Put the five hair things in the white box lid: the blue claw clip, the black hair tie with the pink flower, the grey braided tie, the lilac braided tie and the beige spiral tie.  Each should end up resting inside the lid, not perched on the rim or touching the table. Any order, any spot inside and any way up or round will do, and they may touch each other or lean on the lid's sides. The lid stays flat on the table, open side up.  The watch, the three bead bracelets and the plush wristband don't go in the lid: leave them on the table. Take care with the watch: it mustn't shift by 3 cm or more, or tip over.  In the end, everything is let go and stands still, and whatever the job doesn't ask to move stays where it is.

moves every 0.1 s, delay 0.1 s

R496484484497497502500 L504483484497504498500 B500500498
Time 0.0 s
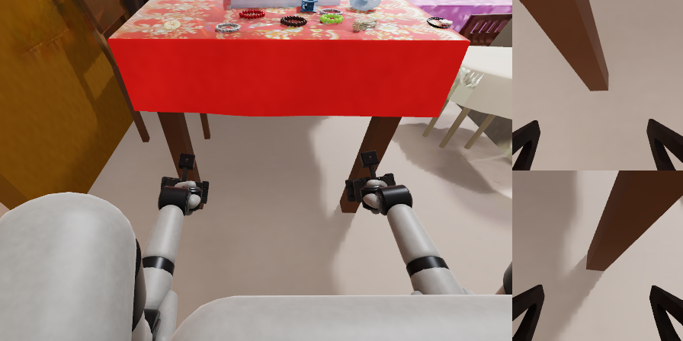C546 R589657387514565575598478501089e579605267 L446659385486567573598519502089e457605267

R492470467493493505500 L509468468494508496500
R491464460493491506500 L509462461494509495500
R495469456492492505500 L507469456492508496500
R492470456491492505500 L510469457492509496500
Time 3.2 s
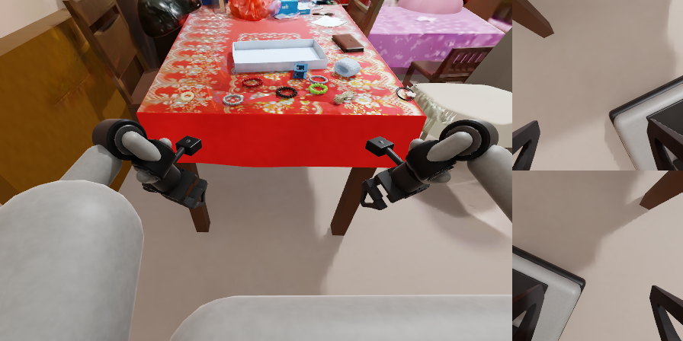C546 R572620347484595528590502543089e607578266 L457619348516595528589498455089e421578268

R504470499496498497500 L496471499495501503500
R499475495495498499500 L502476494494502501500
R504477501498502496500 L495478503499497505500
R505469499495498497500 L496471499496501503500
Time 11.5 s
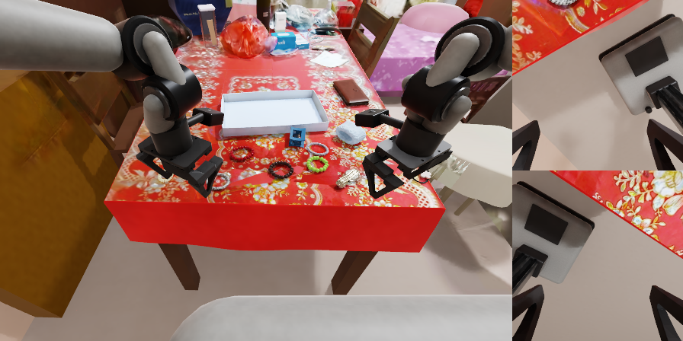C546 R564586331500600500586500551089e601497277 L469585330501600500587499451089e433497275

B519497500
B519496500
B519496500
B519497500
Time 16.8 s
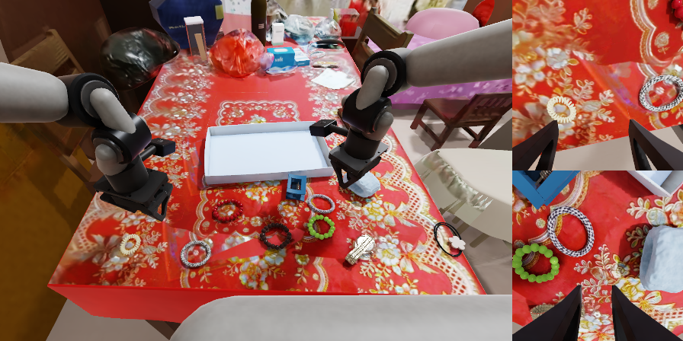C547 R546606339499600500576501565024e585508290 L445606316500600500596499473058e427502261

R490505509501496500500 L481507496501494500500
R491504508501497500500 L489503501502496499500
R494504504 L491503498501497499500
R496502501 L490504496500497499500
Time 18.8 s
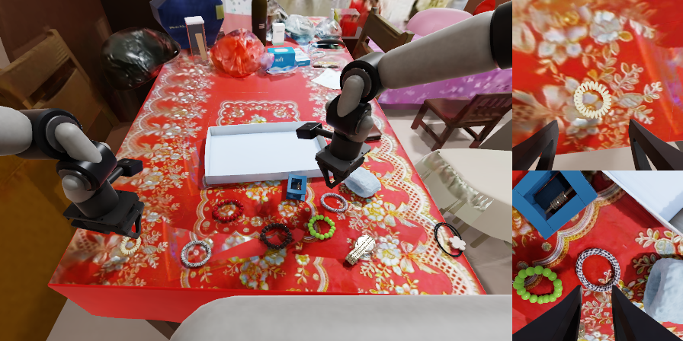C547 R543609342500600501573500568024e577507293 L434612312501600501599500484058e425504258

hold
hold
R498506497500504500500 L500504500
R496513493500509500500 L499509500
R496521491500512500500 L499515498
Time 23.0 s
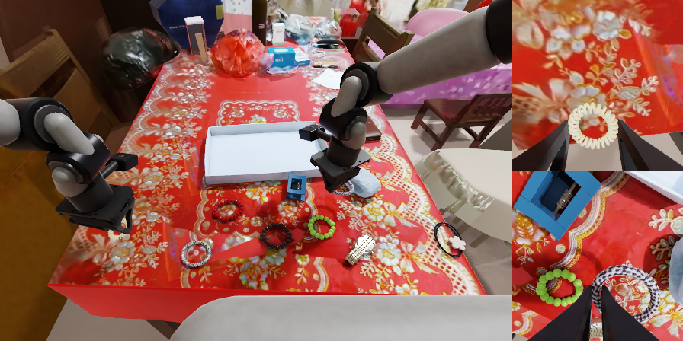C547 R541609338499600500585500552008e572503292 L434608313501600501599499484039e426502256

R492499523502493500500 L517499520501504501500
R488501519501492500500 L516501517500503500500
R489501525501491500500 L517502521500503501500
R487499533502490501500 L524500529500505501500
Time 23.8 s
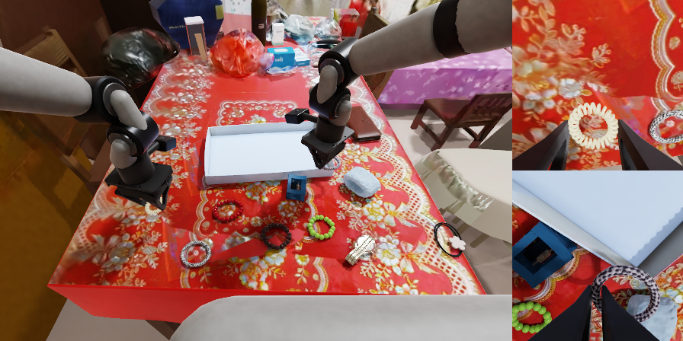C547 R537608359500600505572497569008e563509298 L448607331500600503597501475039e435503273

R489500517501494501500 L520501519500504499500
R491504512501495501500 L517504515499503500500
R491506514501494501500 L520502521499504500500e521503521
R490507518501493501500 L526500528500505500500e526504524
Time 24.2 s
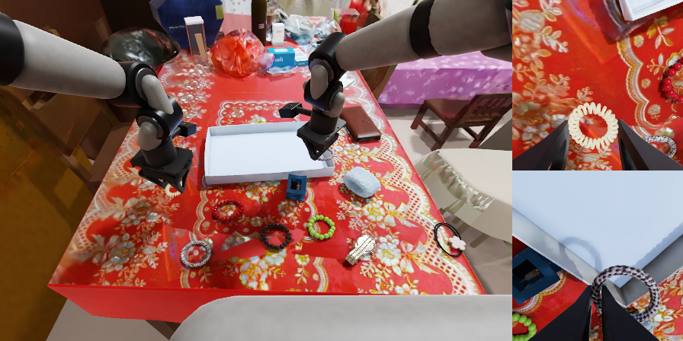C547 R535609365500600505567496574008e559512300 L455607339500600504596501471039e439505280

R490505512501495501500 L523500517500504499500
R491508508501496501500 L519500518500503499500
R493512508501496501500 L521503522499504500500
R492516509501495501500 L525502527500505500500
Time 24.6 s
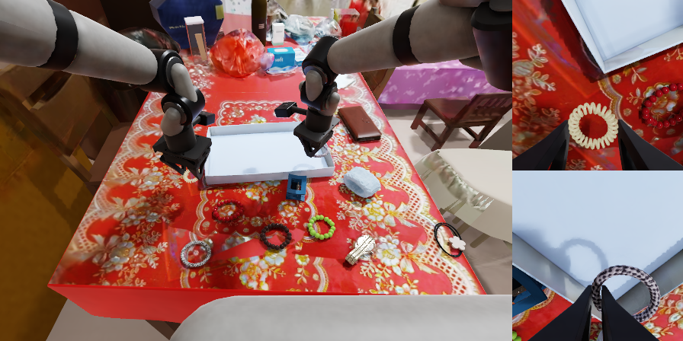C547 R534612370499600507563495577008e556515301 L463607349500600504594501466039e447507287

R493511505500496501500 L523502516500504499500
R494512502 L519504516500503500500
R496514503 L520504522499504500500
R496517502 L525504526500505499500
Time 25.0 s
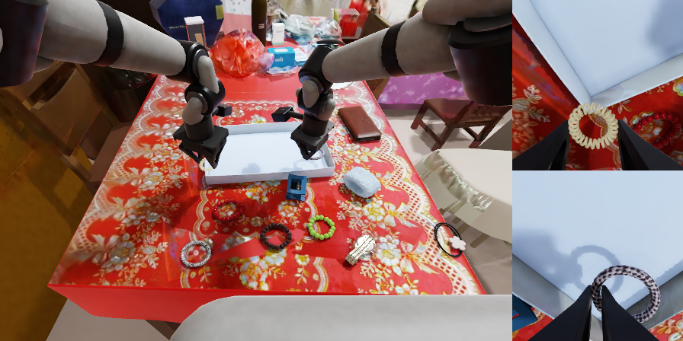C547 R533617372498600507561495579008e554520303 L471607360500600506592503461039e456512295

R496512500 L528514521499504499500
R496507501 L523525518
R498503502 L514522509499501500500
R498502502501499499515 L510523501
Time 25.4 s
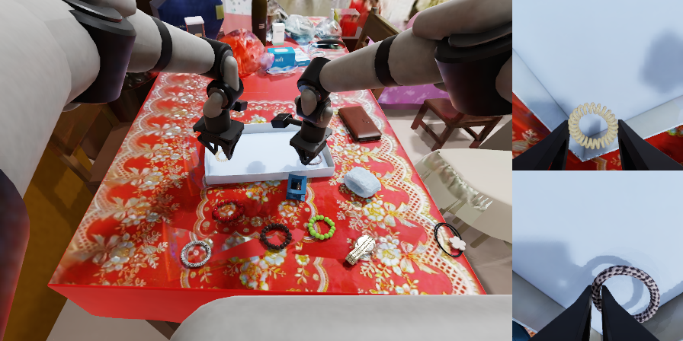C547 R532620371498600506561497579008e553522304 L479612368500600506591503458039e464518300

R498502502501499499515 L506525502
R498500502501499500510e503502501 L502521502
R498498502e504500501 L502513499
R500485500 L503505501500501499518
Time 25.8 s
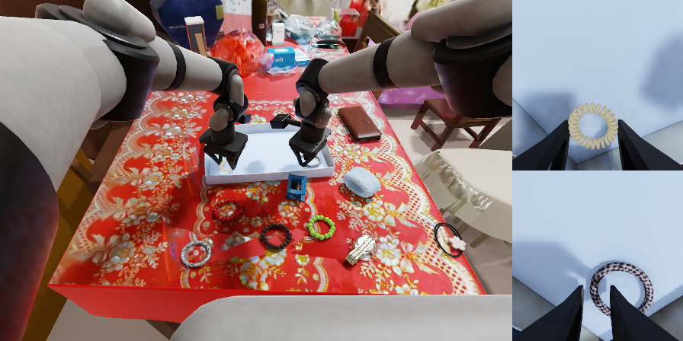C547 R531621372497600507560496580022e554521303 L480620367500600504590502457039e466524303

R503473499 L501502502500501499518
R509465496501495499531 L502500501500500499512
R515466490500491500531 L502499500
R515479492500493500517
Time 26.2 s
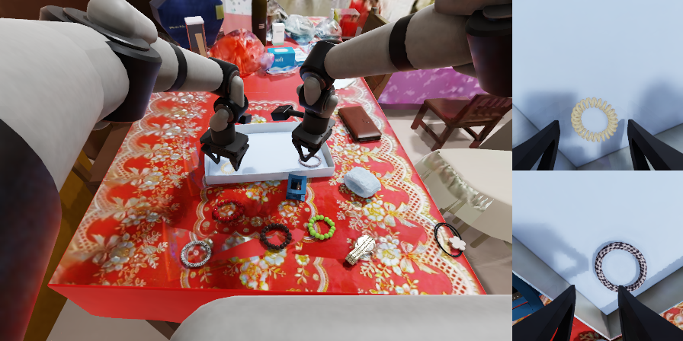C547 R533612369498600506556496583043e557516301 L480620368500600505590502456056e466524303

R522488491501493499500 L502491501
R524495483501490500500 L501482500
R529497478500489500500 L502475501
R531494481501490500500 L501472501
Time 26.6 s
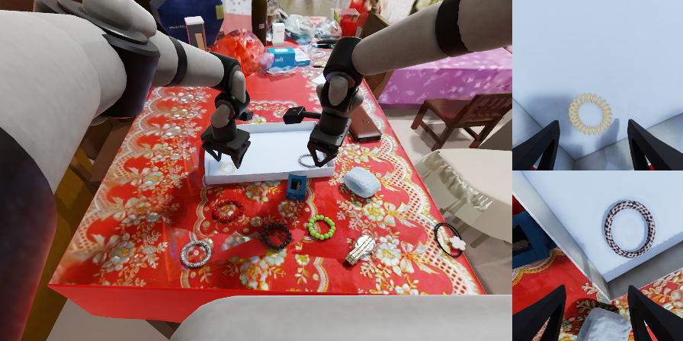C547 R542609362498600505545496589052e566507296 L481616368500600505590502456056e466522302

R529495481500490500500e528486483 L499471500
R527496480500489500500e527489482 L501470500
R517497488500493500500 L502480500
R518497488500494500500 L502492500
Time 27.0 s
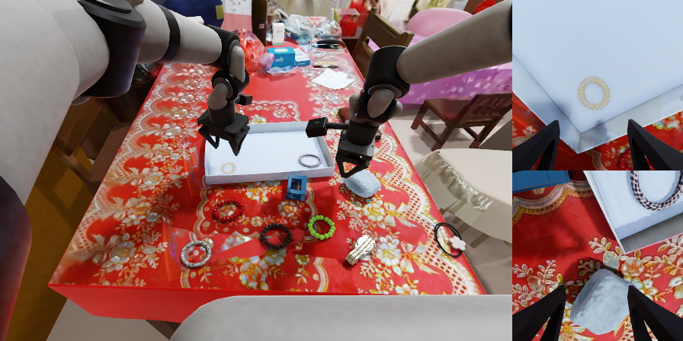C547 R555608352498600504533497594052e577502288 L481604369500600506590503456056e466516300

R521498483500490500500 L502500498
R529498477500489500500 L502501498
R519497488500494500500e520496485 L502501498
R516496489500493500500e521498485 L502501498
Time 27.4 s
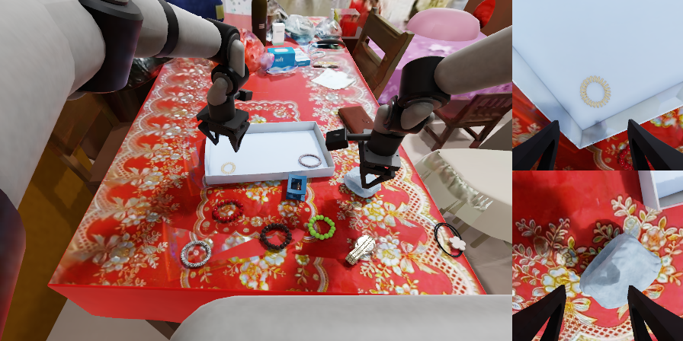C547 R565608346499600504521497598052e583499282 L481604369500600506590503456056e466515300

R520498482500490500500 L502501498
R528501474499490500500
R521497487500494500500
R516496489500493500500e520501482
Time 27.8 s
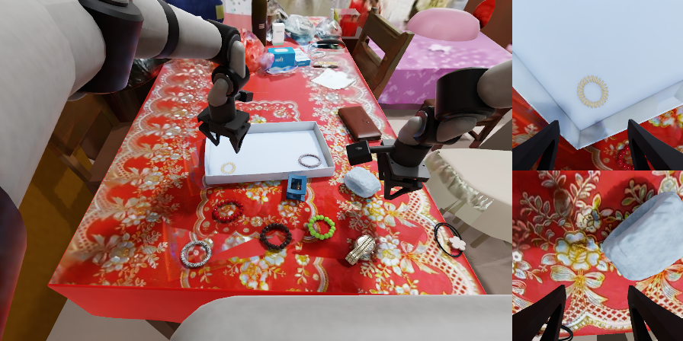C547 R574609338499600503511498599052e591498275 L481604368500600505590502456056e466515300

R519498483500489500500e524502477
R528501476499490501500
R521502483499495500500
R518498488500494500500
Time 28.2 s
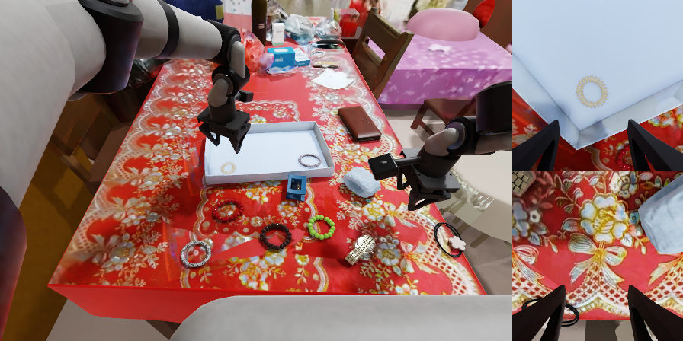C547 R582609331499600502499498600052e597498267 L482605368501600505590502456056e466515300

R519498484500489500500e518504475
R529501476499489499500e523507468
R520503483499495500500
R517503485499494500500
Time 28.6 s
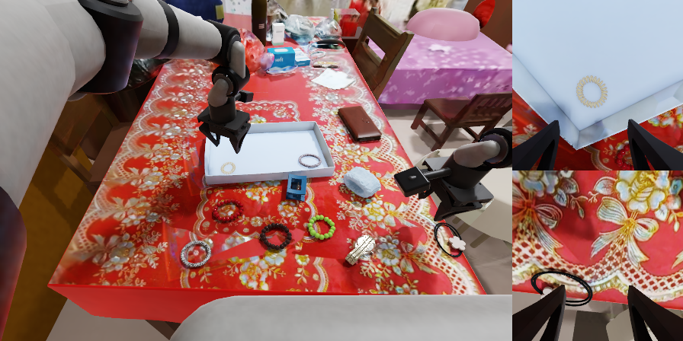C547 R591609324499600502487498599052e603500257 L482605368501600505590502456056e466515300

R518504482499490500500
R523504481499492500500e514508476
R519501488500494500500e514509478
R511501490500497500500
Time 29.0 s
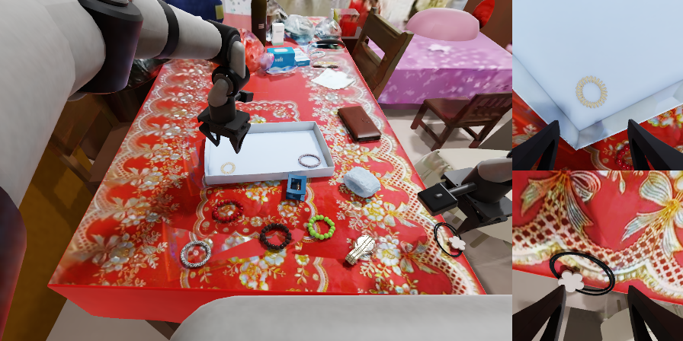C547 R598610319499600502476498597052e606501252 L482605368501600505590502456056e466515300

R508505488498496500500
R507502492499495500500
R509502493499496499500e506505491
R509502494e507506490
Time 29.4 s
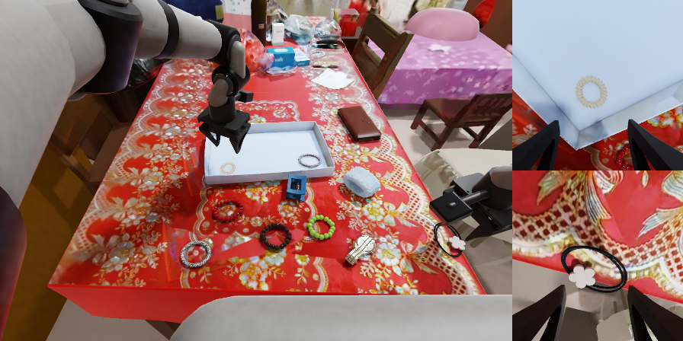C547 R602612315500600501470499596052e609503247 L482605368501600505590502456056e466515300

R506502493499498500500
R505503492499497500500
R506501494500497500500
R506501495
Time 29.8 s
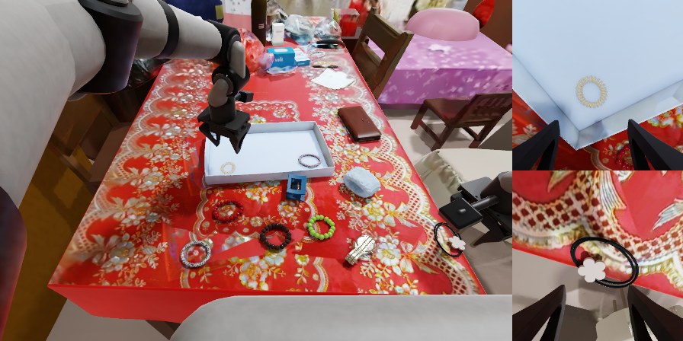C547 R603612313499600501468499595052e610504245 L482605368501600505590502456056e466515300

R504501498
R503499501
hold
hold
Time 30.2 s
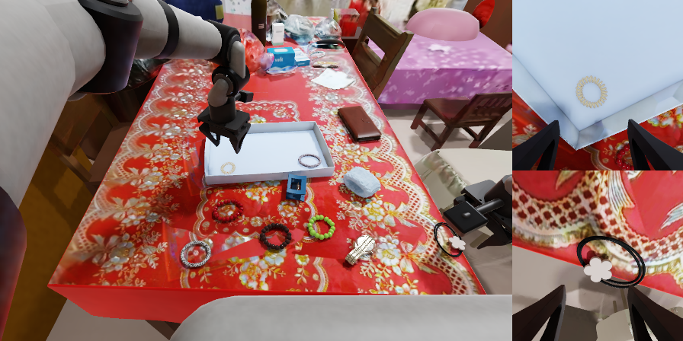C547 R604612313499600500468499595052e610505245 L482605368501600505590502456056e466515300

R502504501500498500500
R502509500
R502514500500498500500
R500517501500497500500
R501517500
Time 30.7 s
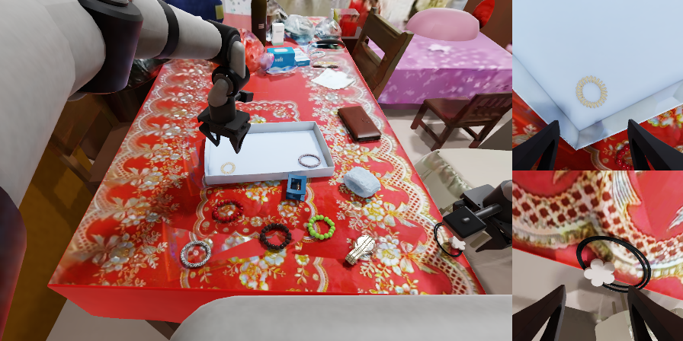C547 R605617313499600501467499594052e611506247 L482605368501600505590502456056e466515300

R499515500
R499511500e504506506
R500507501e504506503
R501504500
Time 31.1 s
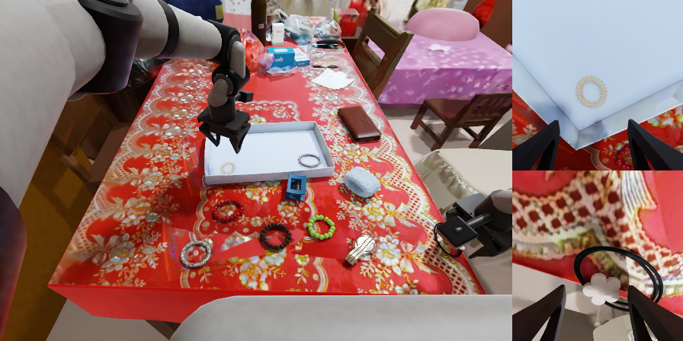C547 R605622313499600501465499594052e611508250 L482605368501600505590502456056e466515300

R501503498
R501500501500499499471
R501500501500499499471
R501500500500499499484
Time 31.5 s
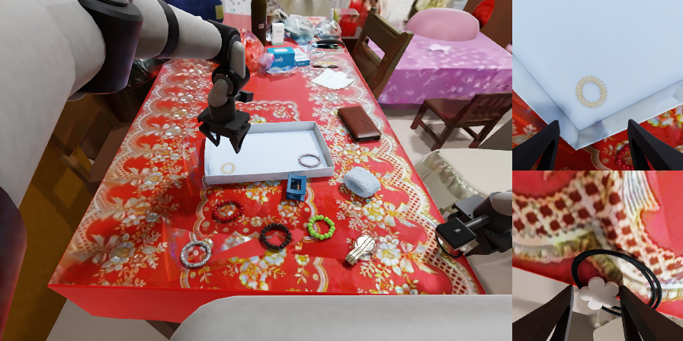C547 R605623312499600500465499594032e612509251 L482605368501600505590502456056e466515300

R501500500500499499492
R500500501500500499492
R500500500500500500492
R501488499
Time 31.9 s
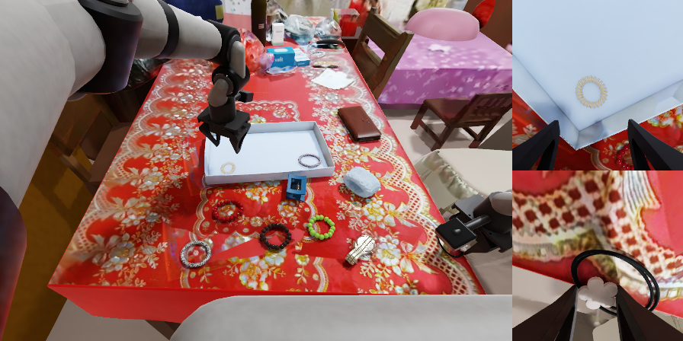C547 R605623312500600501465499594032e612508249 L482605368501600505590502456056e466515300

R500476499
R500460501
R500453503
R499468504
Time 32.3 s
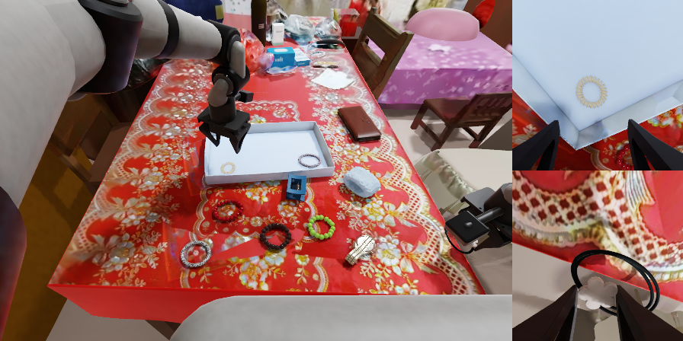C547 R606612311500600499464501593032e611506244 L482605368501600505590502456056e466515300

R499486504
R497496500
R497497499
R498498499
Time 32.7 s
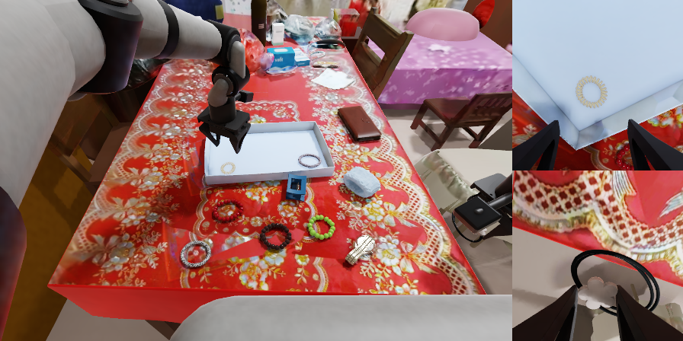C547 R606609313500600501465499594032e611505241 L482605368501600505590502456056e466515300

R499498499
R500498500
R500498500
R500498500
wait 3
R488499509 L496500488500502500469
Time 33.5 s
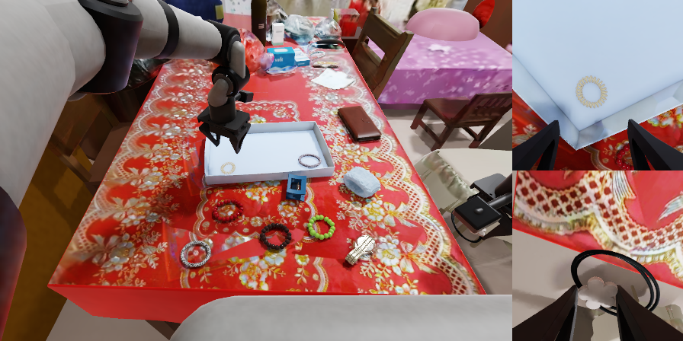C547 R606608313500600501465499594032e611505242 L482605368501600505590502456056e464514299

R476499517 L492501475500504500469
R467499523 L488499469500504501482
R466498525 L486495471501503501500
R469499523 L487496471502504500500
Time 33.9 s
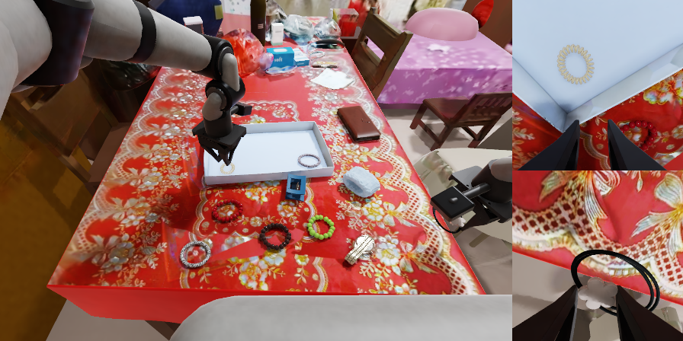C547 R595608320499600501465499594032e610504247 L479607355501600502587500451024e457510295

R480500515 L492496483
R479500514 L491496483501502501500
R475500518 L491498476501503501500
R468499524 L490500467500504500500
